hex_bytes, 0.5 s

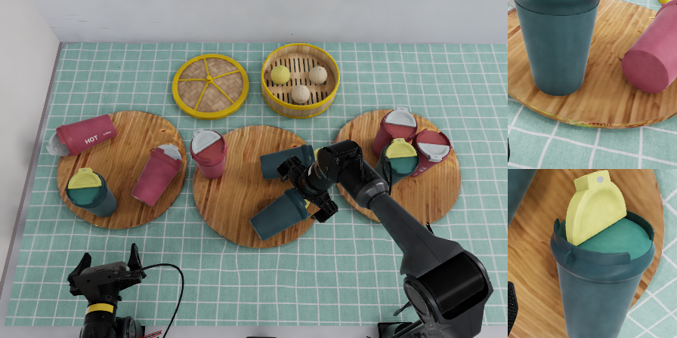R 97 837 290, -17 98 4, 61 13 -78, 99. L -328 865 164, -14 40 91, 98 -7 18, 100. Camera 969, -1 92 39, 100 1 0

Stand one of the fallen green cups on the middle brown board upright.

75C82684F7D57CB8AA000800800800800800800000
